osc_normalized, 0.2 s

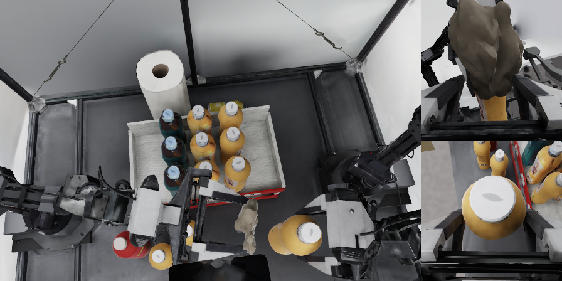R -160 -156 476, 11 63 -76, 99 -17 0, 66. L -140 -57 558, -26 -97 3, -96 25 -10, 57. Camera -180 -4 1062, 34 -2 -94, -12 -99 -2

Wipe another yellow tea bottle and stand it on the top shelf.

[-0.005, -0.008, 0.053, -0.005, 0.002, -0.023, 0.27, -0.039, -0.131, -0.003, -0.028, 0.013, 0.000, 0.52]
